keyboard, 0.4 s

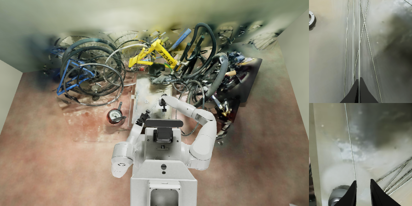R 101 1489 471, -2 100 -1, -100 -2 -6, 18. L -64 1518 364, 38 74 56, 83 0 -56, 2. Camera 1557, 0 95 31, 100 0 0

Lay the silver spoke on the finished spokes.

R> d6 f20 q1 L> a2 f7 w1 x2
